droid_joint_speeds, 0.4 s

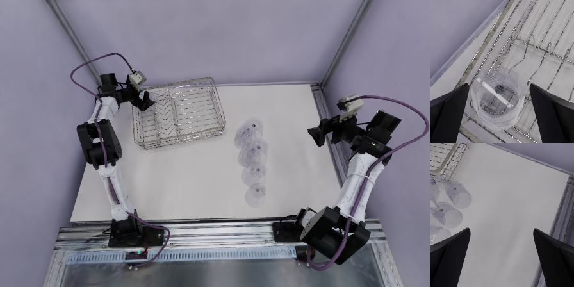R joints -37 63 62 -37 -56 -34, 298 -365 279, 85 41 -34, 43 -90 0, 90. L joints 11 136 114 -20 47 44, 605 316 118, 64 -62 -46, -74 -65 -15, 84. Camera -156 -6 947, 51 1 -86, -3 -100 -2

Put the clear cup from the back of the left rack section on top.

[0.00, 0.00, 0.00, 0.00, 0.00, 0.00, 0.00, 0.00, 0.00, 0.01, -0.02, 0.00, 0.03, 0.51]
